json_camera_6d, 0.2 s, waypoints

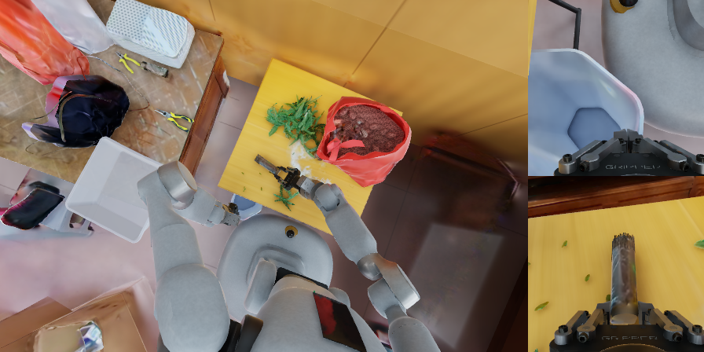R 48 -22 1260, -59 -34 73, 56 -83 7, 29. L -114 172 1348, 27 15 95, -35 93 -5, 2. Camera 1271, 0 -7 -100
{"right": {"position": [0.048, -0.022, 1.260], "rotation": [-0.580, -0.446, -0.681, 0.559, -0.827, 0.066], "gripper": 0.029}, "left": {"position": [-0.114, 0.172, 1.348], "rotation": [0.898, 0.322, -0.301, -0.352, 0.935, -0.048], "gripper": 0.002}}

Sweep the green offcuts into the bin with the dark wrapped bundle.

{"right": {"position": [0.034, 0.008, 1.259], "rotation": [-0.598, -0.421, -0.682, 0.529, -0.847, 0.058], "gripper": 0.000}, "left": {"position": [-0.114, 0.172, 1.348], "rotation": [0.897, 0.323, -0.302, -0.352, 0.935, -0.047], "gripper": 0.000}}
